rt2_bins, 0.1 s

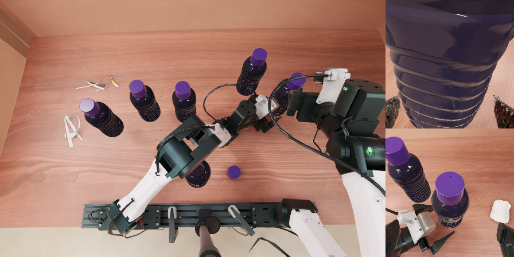R 313 -278 265, 77 -8 -63, -9 -100 1, 91. L 374 -261 37, 42 -87 -28, -90 -44 4, 91. Camera 58 28 787, 31 1 -95, -2 -100 -2

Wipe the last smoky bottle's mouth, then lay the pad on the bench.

0 127 122 126 128 127 124 0 126 133 134 129 128 128 0
